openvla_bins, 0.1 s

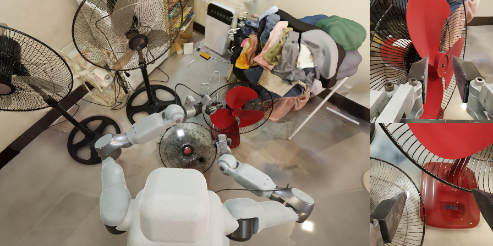R 236 90 1288, 6 -41 91, 97 -17 -14, 74. L 200 -103 1098, 85 -21 48, 48 68 -56, 27. Camera 1505, 1 -44 -90

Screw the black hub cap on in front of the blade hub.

121 135 135 115 130 126 187 128 127 128 129 127 128 68
